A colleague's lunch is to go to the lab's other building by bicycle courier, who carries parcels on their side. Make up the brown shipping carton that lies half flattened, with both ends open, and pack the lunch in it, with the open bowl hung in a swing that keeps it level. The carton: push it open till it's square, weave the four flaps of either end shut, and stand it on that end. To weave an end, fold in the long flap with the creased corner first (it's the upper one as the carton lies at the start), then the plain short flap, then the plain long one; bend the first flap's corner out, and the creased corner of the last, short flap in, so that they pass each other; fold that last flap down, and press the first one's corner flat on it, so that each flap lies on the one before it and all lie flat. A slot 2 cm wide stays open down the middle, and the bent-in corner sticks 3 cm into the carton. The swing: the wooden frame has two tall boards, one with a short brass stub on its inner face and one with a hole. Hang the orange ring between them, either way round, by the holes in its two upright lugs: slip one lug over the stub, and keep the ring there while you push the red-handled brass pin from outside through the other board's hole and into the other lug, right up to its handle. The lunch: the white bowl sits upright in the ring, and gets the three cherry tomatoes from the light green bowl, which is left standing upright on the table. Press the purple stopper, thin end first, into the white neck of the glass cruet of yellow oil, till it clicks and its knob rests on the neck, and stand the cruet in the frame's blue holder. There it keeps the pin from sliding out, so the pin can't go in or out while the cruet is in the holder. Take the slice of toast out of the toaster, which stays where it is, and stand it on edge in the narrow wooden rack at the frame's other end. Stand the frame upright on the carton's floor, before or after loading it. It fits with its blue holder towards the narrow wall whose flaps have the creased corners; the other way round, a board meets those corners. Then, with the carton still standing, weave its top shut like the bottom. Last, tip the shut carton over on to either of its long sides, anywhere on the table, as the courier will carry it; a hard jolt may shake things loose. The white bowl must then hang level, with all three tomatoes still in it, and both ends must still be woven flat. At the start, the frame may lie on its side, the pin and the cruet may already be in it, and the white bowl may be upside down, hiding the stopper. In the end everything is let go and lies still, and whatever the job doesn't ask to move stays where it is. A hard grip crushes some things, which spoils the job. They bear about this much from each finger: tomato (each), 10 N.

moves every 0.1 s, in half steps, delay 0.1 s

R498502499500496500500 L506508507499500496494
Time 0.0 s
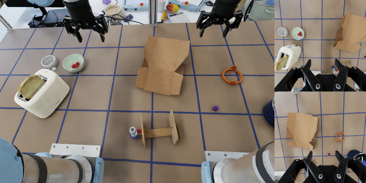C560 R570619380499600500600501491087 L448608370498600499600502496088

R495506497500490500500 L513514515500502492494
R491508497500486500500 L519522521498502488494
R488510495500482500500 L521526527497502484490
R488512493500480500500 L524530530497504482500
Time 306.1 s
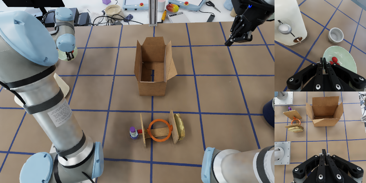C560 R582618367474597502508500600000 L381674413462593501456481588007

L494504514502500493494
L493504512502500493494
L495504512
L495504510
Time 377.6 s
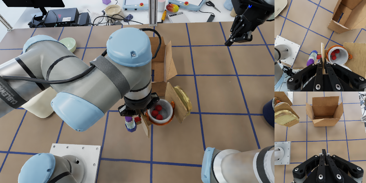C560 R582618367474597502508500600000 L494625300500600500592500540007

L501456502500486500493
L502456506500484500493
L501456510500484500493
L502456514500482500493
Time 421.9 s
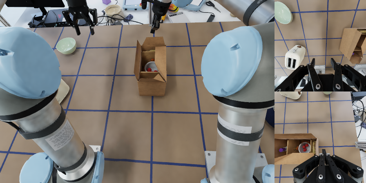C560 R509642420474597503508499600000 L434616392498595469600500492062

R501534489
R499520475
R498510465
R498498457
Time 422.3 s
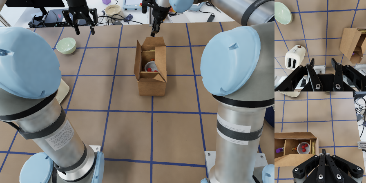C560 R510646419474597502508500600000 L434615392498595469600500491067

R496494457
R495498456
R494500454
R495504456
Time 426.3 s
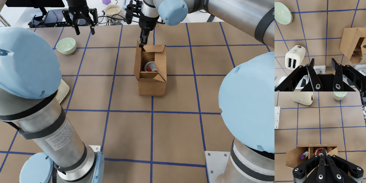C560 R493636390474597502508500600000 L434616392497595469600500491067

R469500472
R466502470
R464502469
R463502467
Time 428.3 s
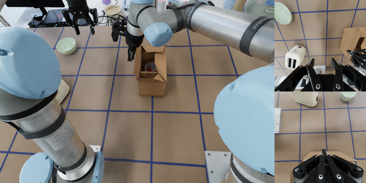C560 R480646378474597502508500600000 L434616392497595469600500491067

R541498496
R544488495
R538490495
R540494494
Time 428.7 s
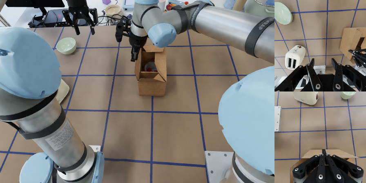C560 R485646378474597502508500600000 L434616392497595469600500491067

R540496494
R543498496
R544502495
R546506494
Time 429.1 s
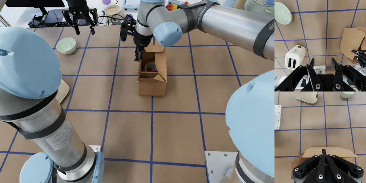C560 R489645377474597502508500600000 L434616392497595469600500491067

R538508495
R538514495
R539520497
R534520496
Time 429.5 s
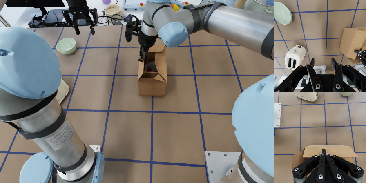C560 R494646377474597502508500600000 L434616392497595469600500491067

R532526497
R530532497
R526532496
R522538498
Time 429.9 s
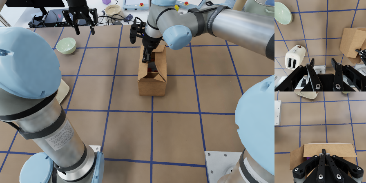C560 R498649377474597502508500600000 L434616392497595469600500491067

R518540499
R516540497
R512522492489500499500
R511504486479500500500
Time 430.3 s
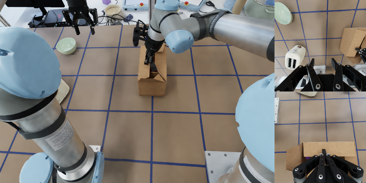C560 R500652377474597502508500600000 L434616392497595469600500491067

R507492483475500501500
R508494477475500501500
R507502469480500502500
R509510462484500501500
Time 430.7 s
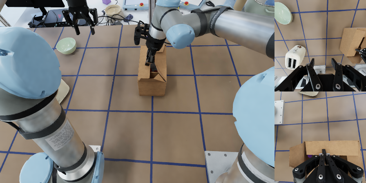C560 R501652374474596493508509599000 L434616392497595469600500491067

R509516462488500502500
R510518457488500502500
R512518455490500501500
R512520455490500501500
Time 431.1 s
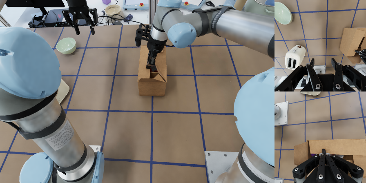C560 R502653370473596488508514599000 L434616392497595469600500491067

R512520455490500501500
R512520455490500501500
R512520455490500501500
R512522455490500501500
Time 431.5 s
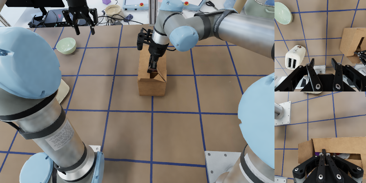C560 R504655364473595484508518598000 L434616392497595469600500491067

R510520455490500501500
R513508467492500500500
R518496476492500500500
R521484487494500500500
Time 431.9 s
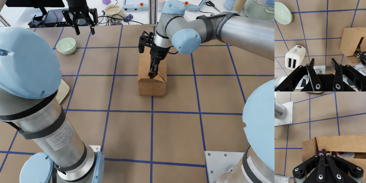C560 R505656360473594482508521597000 L434616392497595469600500491067

R524474497
R524464503
R519466507
R523468508
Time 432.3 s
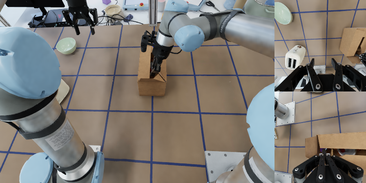C560 R508653360473594480508523597000 L434616392497595469600500491067

R526472511
R531474512
R536478514
R538482516
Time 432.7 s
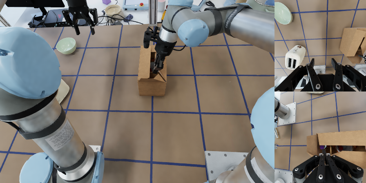C560 R511649361473594480508523597000 L434616392497595469600500491067

R534486515
R516486512
R499486511
R486486508
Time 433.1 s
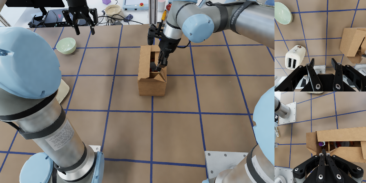C560 R514647363473594480508523597000 L434616392497595469600500491067

R478486509
R475490506
R475492506
R478494504
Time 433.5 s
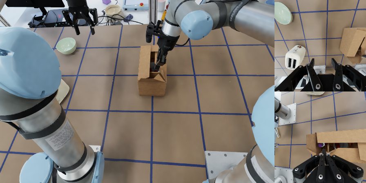C560 R511645364473594481508522597000 L434616392497595469600500491067

R478494504
R480494504
R482494503
R482496503
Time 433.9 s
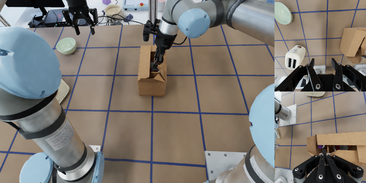C560 R509644364473594481508522597000 L434616392497595469600500491067

R484496503
R486498502
R486498502
R488498502
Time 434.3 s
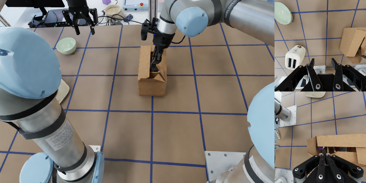C560 R507643365473594481508522597000 L434616392497595469600500491067

R488500502
R490500501
R490500501
R492500500
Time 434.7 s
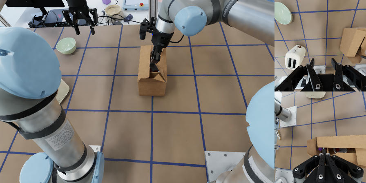C560 R506643365473594481508522597000 L434616392497595469600500491067

R492500502
R492500502
R492500502
R492500500
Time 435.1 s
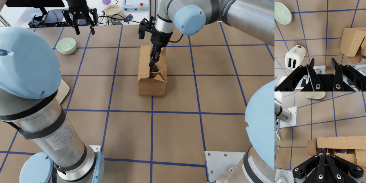C560 R505642365473594481508522597000 L434616392497595469600500491067

R492502500
R492502500
R492502500
R492502500
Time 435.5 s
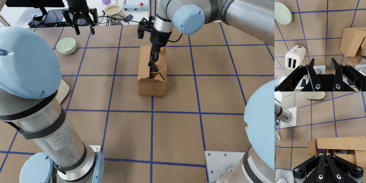C560 R504642365473594481508522597000 L434616392497595469600500491067

R494502502
R496502501
hold
R498504501
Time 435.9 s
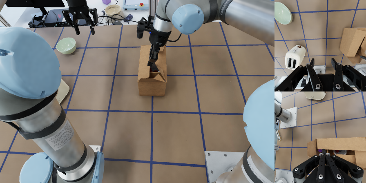C560 R504642365473594480508523597000 L434616392497595469600500491067

R499504498
R499504498
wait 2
R497496490
R496488480502500499500
R494480473504500499500
R494472466506500500500
R493470462508500500500
R493468462508500500500
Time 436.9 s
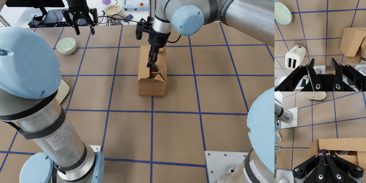C560 R503640362473594481508522597000 L434616392497595469600500491067

R492468461508500500500
R495472468506500500500
R494478466508500500500
R494486464510500499500
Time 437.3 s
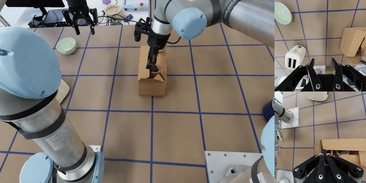C560 R502637358473595484508519598000 L434616392497595469600500491067

R492490459514500498500
R491492457516500497500
R491494455516500499500
R490494453516500499500
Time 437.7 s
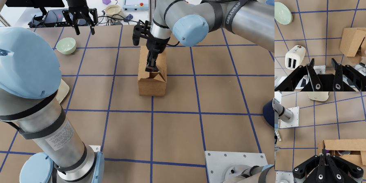C560 R501636353474596489508514599000 L434616392497595469600500491067

R490494453516500499500
R492496459515500500500
R493504462515500500500
R494514466512500498500
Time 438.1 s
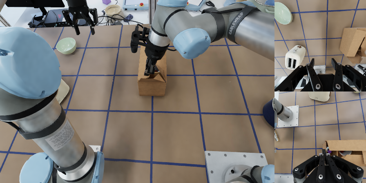C560 R500636347474596495508508599000 L434616392497595469600500491067

R495522468512500498500
R495528468512500498500
R495530470512500498500
R495534476510500499500
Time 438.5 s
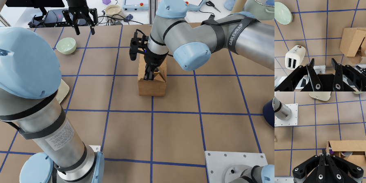C560 R499639343474597499508503600000 L434616392497595469600500491067

R497538484506500500500
R500542492
R501544496
R502546499
